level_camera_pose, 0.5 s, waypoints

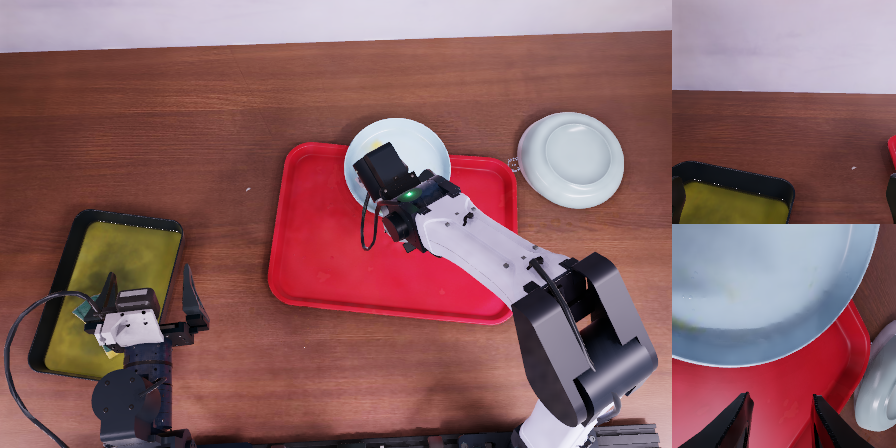R 153 819 363, 35 79 49, 58 -60 55, 27. L -248 720 206, -12 7 99, 99 1 12, 96. Camera 902, 0 93 37, 100 0 0
R538705341535579549558440555027 L438680302488507599599501512096

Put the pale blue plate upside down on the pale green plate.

R504711344537584540569446549026
